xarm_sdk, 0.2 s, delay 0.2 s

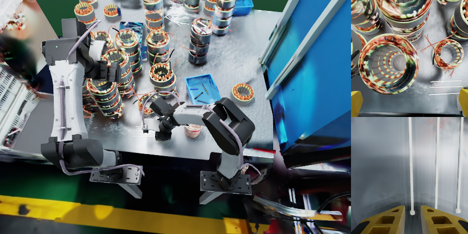R 186 73 24, -3 36 -93, 100 5 -1, 14. L 278 273 318, 47 1 -88, 1 -100 -1, 94. Camera -177 -14 878, 48 2 -88, 8 -100 2
right.set_servo_cartesian([186.0, 72.8, 24.2, -179.1, -21.1, 92.6])
right.set_gripper_position(123)
left.set_servo_cartesian([278.1, 273.1, 317.8, -179.6, -28.0, 0.3])
left.set_gripper_position(850)

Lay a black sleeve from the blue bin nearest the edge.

right.set_servo_cartesian([196.1, 74.0, 46.2, -181.0, -22.2, 94.2])
right.set_gripper_position(127)
left.set_servo_cartesian([278.1, 273.1, 318.0, -179.6, -28.1, 0.3])
